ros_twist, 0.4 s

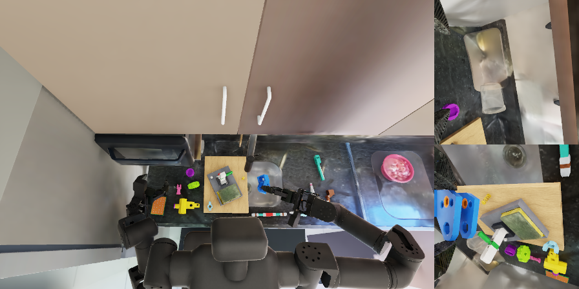R 337 -195 173, 43 68 -59, -10 68 72, 69. L 380 338 226, 80 -19 -56, -25 -97 -2, 95. Camera 77 58 1347, 39 -1 -92, 0 -100 1

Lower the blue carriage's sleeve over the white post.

right_twist: {linear: {x: 0.002, y: 0.240, z: 0.083}, angular: {x: 0.95, y: 0.24, z: 0.25}}
right_gripper: {position: 0.028}
left_twist: {linear: {x: 0.000, y: 0.000, z: 0.000}, angular: {x: 0.00, y: 0.00, z: 0.00}}
left_gripper: {position: 0.095}
